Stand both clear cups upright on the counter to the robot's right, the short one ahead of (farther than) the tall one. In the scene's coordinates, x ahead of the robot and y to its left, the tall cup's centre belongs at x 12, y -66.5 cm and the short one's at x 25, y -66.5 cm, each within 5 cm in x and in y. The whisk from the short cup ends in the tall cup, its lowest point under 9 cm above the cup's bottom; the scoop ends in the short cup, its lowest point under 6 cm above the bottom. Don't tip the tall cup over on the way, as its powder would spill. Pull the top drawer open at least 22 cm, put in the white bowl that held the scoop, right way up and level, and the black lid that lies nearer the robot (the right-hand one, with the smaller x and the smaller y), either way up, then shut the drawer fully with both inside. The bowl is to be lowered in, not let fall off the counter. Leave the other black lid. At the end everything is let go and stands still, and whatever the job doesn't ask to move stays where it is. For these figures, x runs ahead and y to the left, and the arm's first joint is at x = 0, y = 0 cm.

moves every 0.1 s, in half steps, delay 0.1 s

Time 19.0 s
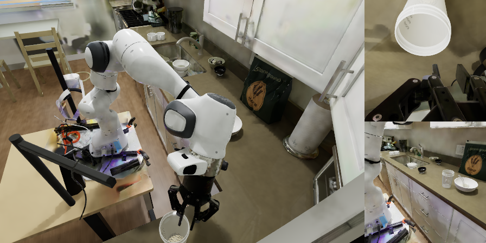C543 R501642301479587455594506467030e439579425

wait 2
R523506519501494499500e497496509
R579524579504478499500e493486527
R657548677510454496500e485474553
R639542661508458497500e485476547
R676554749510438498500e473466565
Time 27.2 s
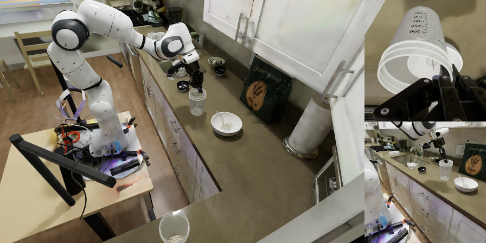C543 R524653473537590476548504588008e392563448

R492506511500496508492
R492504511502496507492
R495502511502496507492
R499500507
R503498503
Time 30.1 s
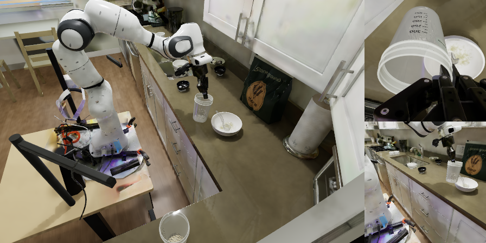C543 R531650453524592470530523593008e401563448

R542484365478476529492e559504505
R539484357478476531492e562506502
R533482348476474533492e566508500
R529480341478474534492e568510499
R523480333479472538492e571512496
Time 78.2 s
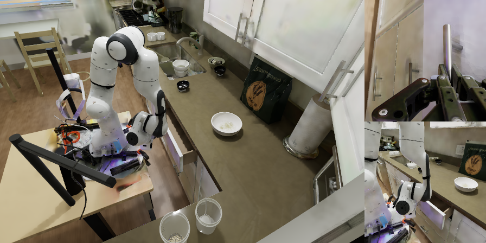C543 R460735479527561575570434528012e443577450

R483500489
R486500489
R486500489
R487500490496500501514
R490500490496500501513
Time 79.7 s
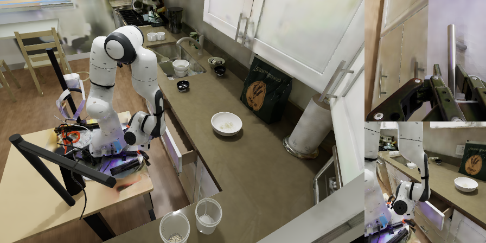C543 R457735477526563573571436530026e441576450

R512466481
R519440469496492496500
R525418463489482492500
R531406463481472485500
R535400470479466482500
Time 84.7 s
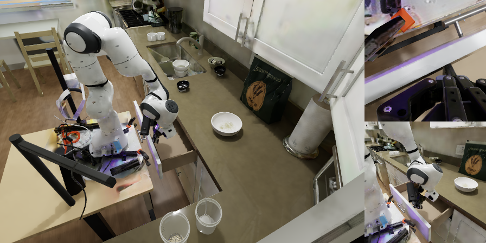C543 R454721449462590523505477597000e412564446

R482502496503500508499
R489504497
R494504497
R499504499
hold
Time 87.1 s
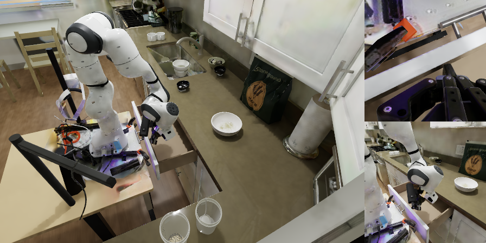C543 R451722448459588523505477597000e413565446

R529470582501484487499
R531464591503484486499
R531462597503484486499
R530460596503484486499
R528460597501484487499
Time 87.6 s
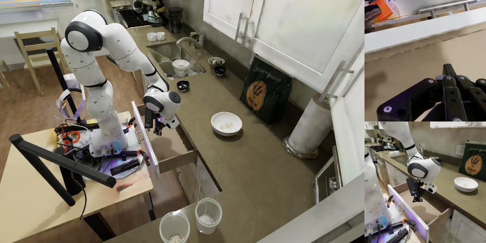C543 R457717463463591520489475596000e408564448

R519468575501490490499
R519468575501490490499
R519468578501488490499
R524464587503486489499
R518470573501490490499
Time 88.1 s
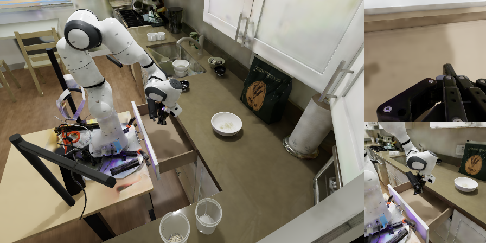C543 R462712475467593517478475594000e404563450

R518468576501488490499
R519466578501486490499
R522462589503484489499
R518468573503490491499
R517468575503488491499
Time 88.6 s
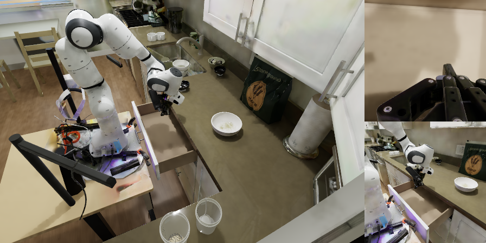C543 R467707489472595514464476590000e402563451

R518468576501486490499
R520464586503484489499
R517470572503488491499
R517470575501486490499
R519472575503486489499
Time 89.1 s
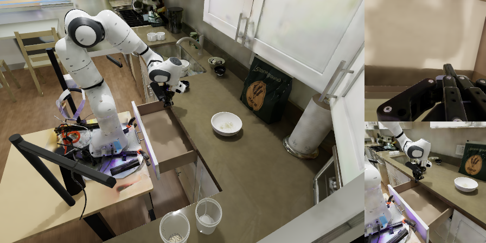C543 R471700504478597513452477584000e401563453

R524470585501482487499
R519478569501486490499
R524480573500484489514
R528480575498482487506
R534478583500478486500
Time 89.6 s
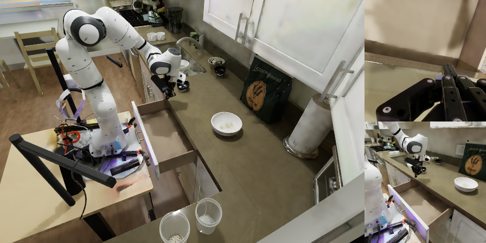C543 R474694517483598513440479577011e401563455

R529484570501482487495
R531486575500480486515
R534488577501478484515
R537484589501474482512
R531490575501480484500
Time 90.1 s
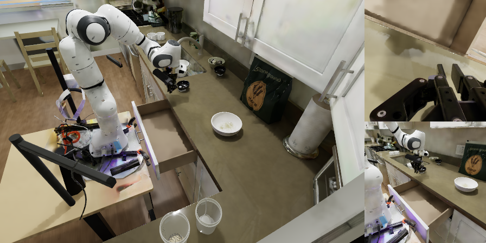C543 R477689529489599513430483569019e404564458

R532490576501476484510
R537490580503474483511
R541486590504470482509
R531492572503478486500
R529496570503478486500
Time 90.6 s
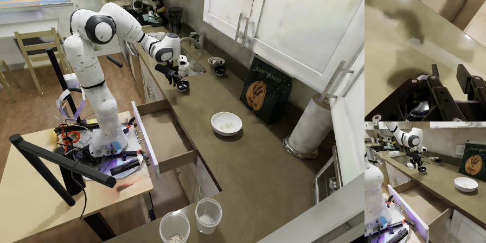C543 R482685544497599513418490557031e408565462

R529500565503478486500
R529500565503476486500
R528500560503478486500
R525502555503482489500
R520504539503488491500
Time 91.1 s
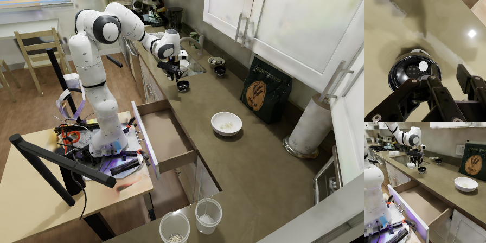C543 R486683552501599514412494548031e412566465

R517504534501488493500
R516504529501490493500
R515504531503490491500
R513504532503490491500
R513504532503488491500
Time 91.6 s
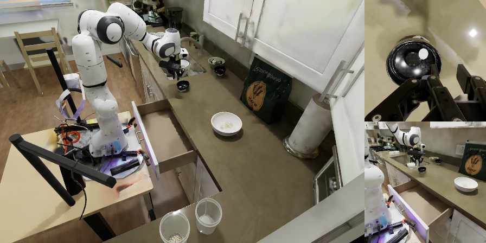C543 R488683557503599515410497543031e414567467

R513504532501488493500
R512506525501490493500
R510506521500494494500
R507506515501496496500
R506506514
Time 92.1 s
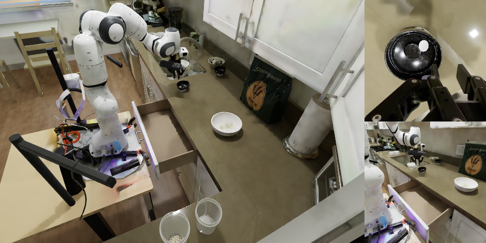C543 R489683559505599516408498539031e415567468

R506506514
R506506514
R504506510
R504504507
R504502501
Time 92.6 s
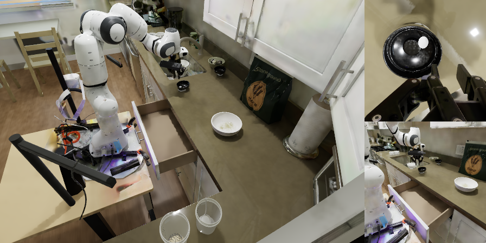C543 R489683561506598516408499538031e416568469

R504500499
R503498497
R503498497
hold
hold
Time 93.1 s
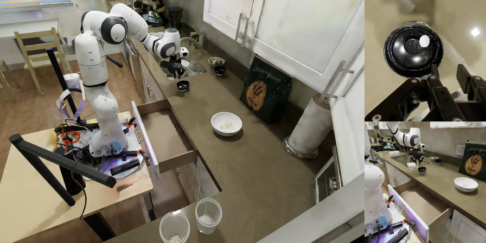C543 R490684561506598516408499538031e416568469

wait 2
R499516499
R500532497
R500550497
R501566496
R499564496
R497556494
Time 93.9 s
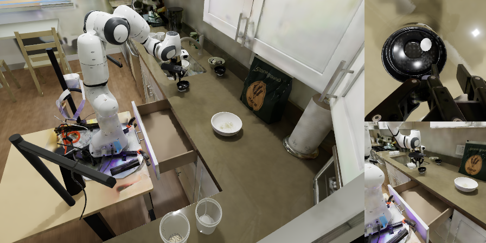C543 R490689561506598516407499538031e419569471

R496534496
R494518494
R494506494
R496502493
R496500493500500497468
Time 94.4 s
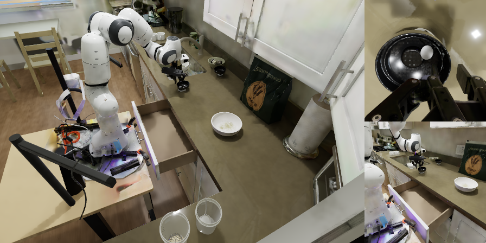C543 R490695562506599516407499538031e422571473

R496500493499502499468
R494500492500502500471
R493500493500502500480
R494498494500502500490
R496498496500502500495
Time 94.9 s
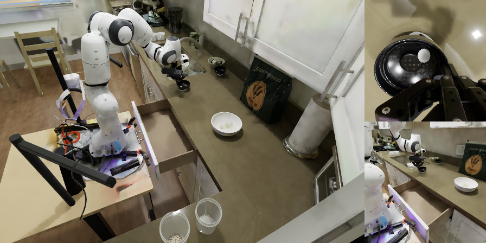C543 R490695561506598516407500537004e422571473

R496498496500502500495
R497498497500502500495
hold
hold
hold
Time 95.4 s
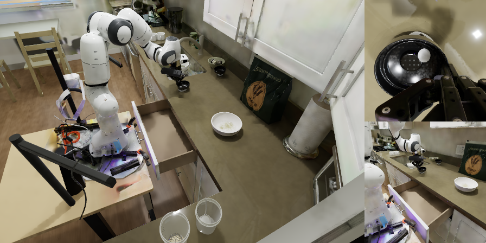C543 R490695561506599516408500538004e421570473

hold
R501484501
R501468501
R501454501
R499446501
R497458500
R497472500
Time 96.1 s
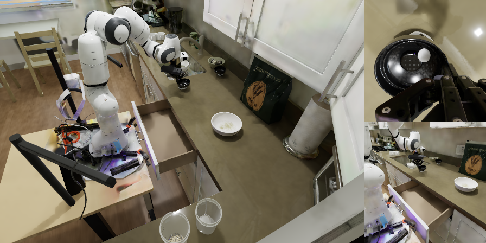C543 R490689561508598517408501538004e418569471

R496486501
R497496503
R497500503
R497500503
R499498504
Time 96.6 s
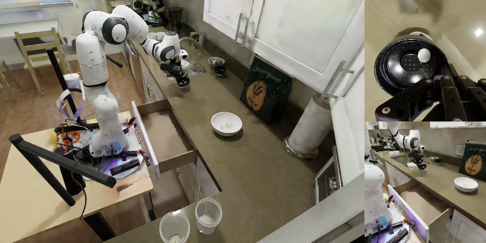C543 R490688560508598516408501538004e417568470

R502498507
R502498507
R502500507
R501502504
R501504504
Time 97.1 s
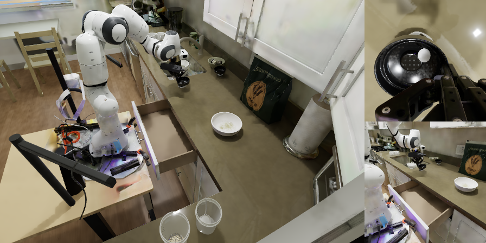C543 R490687560507598516408500539004e417568470

R501504504
R501504504
R500504503
hold
hold
hold
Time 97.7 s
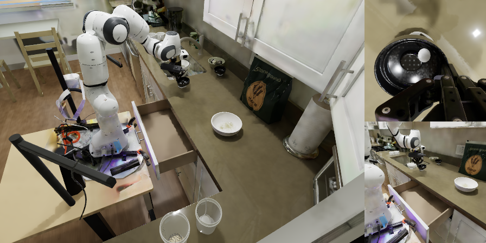C543 R490688561506599516408500538004e418569470

hold
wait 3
R491498483500498503495
R480496469499496504495
R464494443497494509495
R449490417496492510495
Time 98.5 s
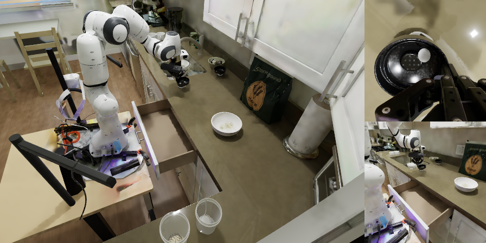C543 R488688560503599516407497536004e416568469

R443486403496492510495
R438482395496492507495
R435480392496490507495
R433482388494490509495
R448486407496494507495
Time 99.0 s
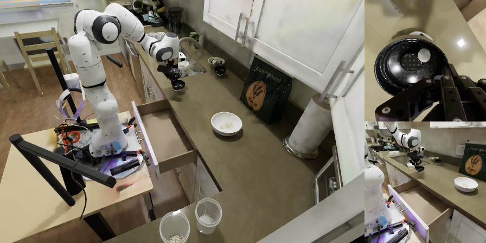C543 R480687549496599515405491531004e410565464

R449488406497494506495
R448490405496494507496
R442492396496492507495
R453492413497496506495
R453494410497496506495
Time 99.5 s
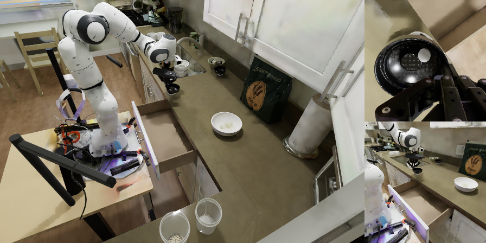C543 R471685535489599512404486525004e401564457

R449498406497494509495
R445500396496492510495
R456500413497494506496
R455506412497496506496
R452512409499494507496
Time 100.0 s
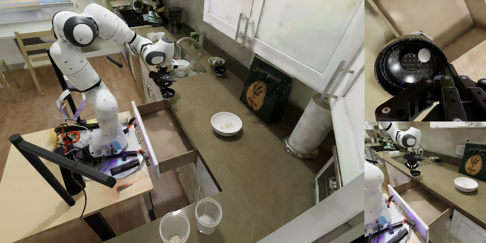C543 R463686523482598509404481520004e393563450

R448518399499494510495
R461514420499496507495
R464516423499496507496
R464520426499496507496
R468538433497496506496
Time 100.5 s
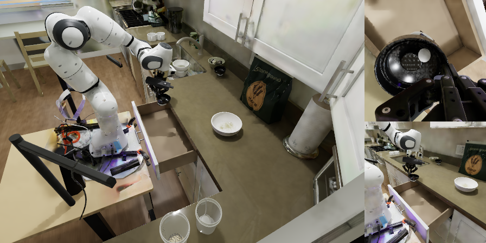C543 R456688511476597507404475516004e388564446

R475554440
R482574455
R492592468499500499496
R495604476
R498610482
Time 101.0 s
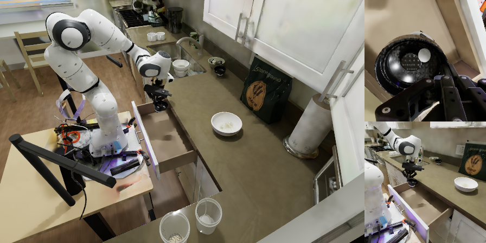C543 R452698504474596506405473514004e390564446

R500614486
R500614492
R498588493
R498590493
R501590493
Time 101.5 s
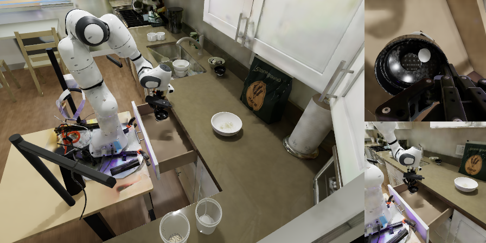C543 R452716503473596506405473514004e405564456

R503590494
R503584494
R504576496
R506560497
R506548500
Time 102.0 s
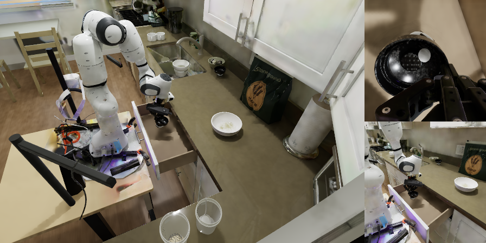C543 R452729502473596506405472514004e417567466

R506532500
R504520499
R504510499
R503504497
R503502497500500497524
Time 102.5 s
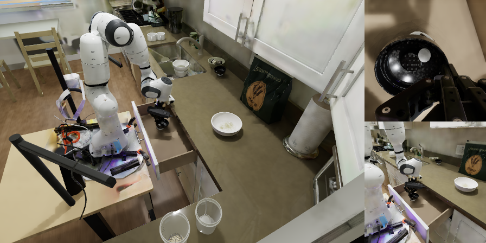C543 R452734502472596505405472514004e423570470

R503502497500500497524
R501502496500500497523
R500502494499500499513
R497502494499500499505
R497502494
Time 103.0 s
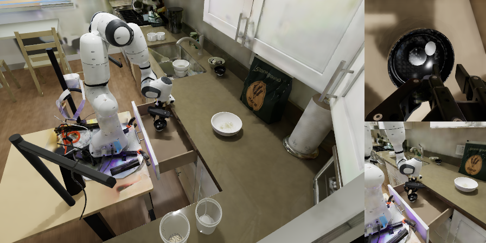C543 R453734502473596506405473514028e423570470

R496502496
R496502496
R497500497
hold
hold
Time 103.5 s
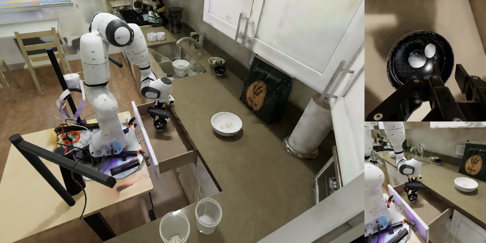C543 R452734502474596505405473514027e423570470

hold
R500480500
R500464500
R501432499500502500505
R501402496501504501505
R514382483500510503505
R526374470500516500500
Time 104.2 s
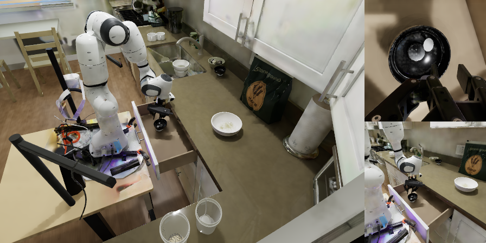C543 R454727503474596505405473513033e416567465

R543366456500522500500
R553362443499526501500
R561360437497528500500
R568356438497530500500
R567360442497530500500
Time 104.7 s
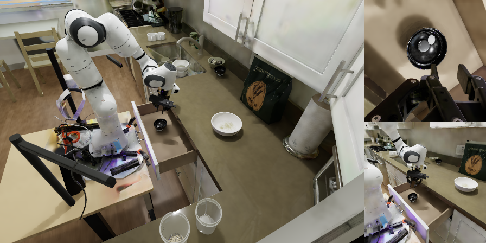C543 R463707497475597509407474524033e401563452

R564366445496528501500
R552390453496524501500
R542412460496520504500
R526444470496514504500
R514468477494508506500
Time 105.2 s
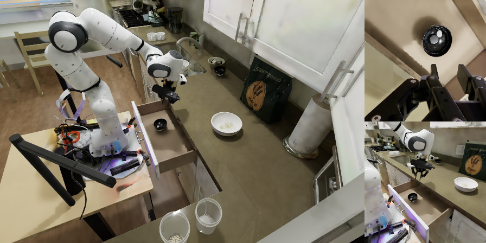C543 R473686490478597513411475537033e390564445

R507482482494506506500
R503488483494504506500
R504488482493504504500
R505488483494504503500
R505488486496504504500
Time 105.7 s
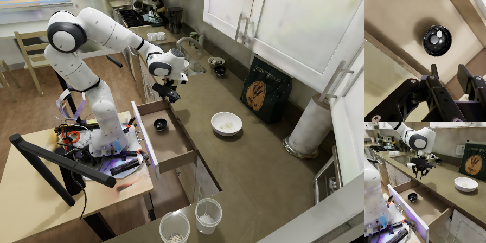C543 R474685489477597512411475539033e389564445

R506492491
R503496494
hold
hold
R500504503
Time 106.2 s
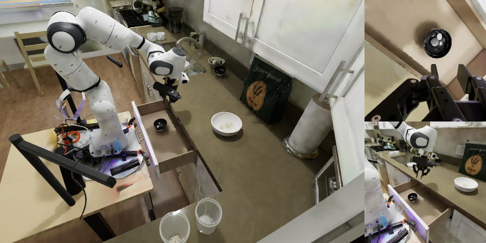C543 R474684487476596511412474540033e389564444

hold
hold
hold
hold
hold
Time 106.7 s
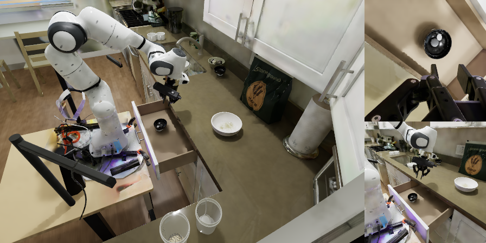C543 R474684487476596511412473540033e391563445

hold
R507498501501502499500e501500501
R533490498501510499500e517498508
R572482492501524499500e543496516
R619474481501538499500e573496526
R664472464503552500500e607500534
R699476445503564503500e636506538
R724482422503572506500e662516537
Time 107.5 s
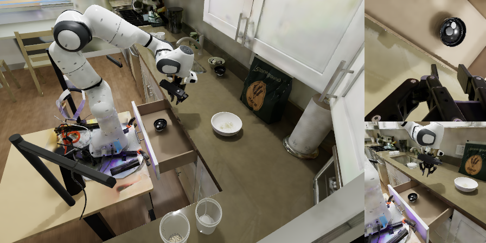C543 R490679484481597515421476556033e398564447

R738492399503576506500e679528531
R740502376500578506500e687544520
R733512358500578506500e687558509
R717520346499576504500e677568496
R694526343499570504500e664576486
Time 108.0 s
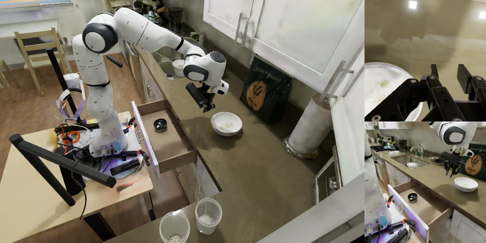C543 R535677458492597521460478589033e426569450

R668528351499564504500e644580478
R640526368500554503500e621576476
R610522395501542501500e596566476
R578514431501530501500e566550483
R549506467503518500500e541532490
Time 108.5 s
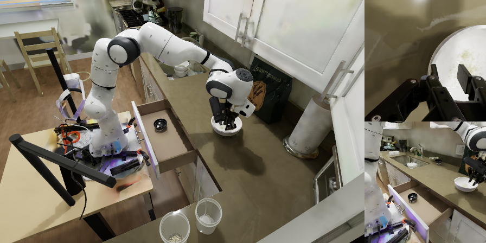C543 R557682433498598520490480597033e446579447

R528498491503510500500
R516492504503504500500
R509490506
R506492506
R504494504
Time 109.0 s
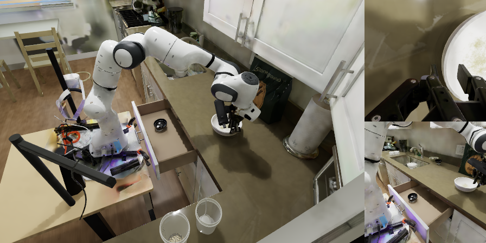C543 R561682430499598519494481598033e450582446

R504496504
hold
hold
hold
hold
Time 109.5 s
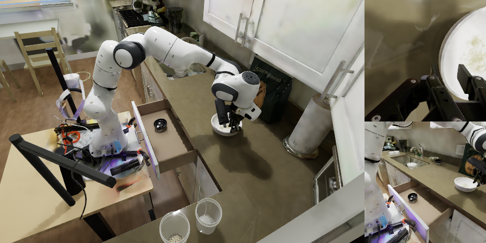C543 R562682431499598521495479598033e450583446

hold
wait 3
R499516504
R497534509
R499552513
R499566516
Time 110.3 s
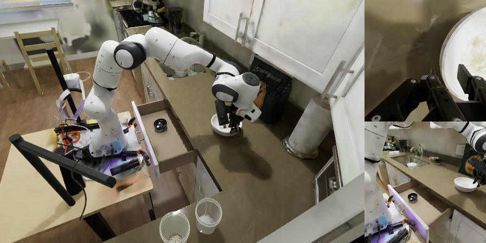C543 R562683431498598521496479598033e451583446

R500564514
R499558513
R497536509
R497518506
R496506504
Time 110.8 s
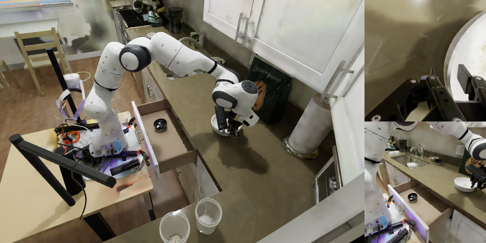C543 R562693433497598520497479598033e454586447

R496502504501498493500
R496502504500498494466
R494502503501498496466
R492502506501498496468
R492498506501498496478
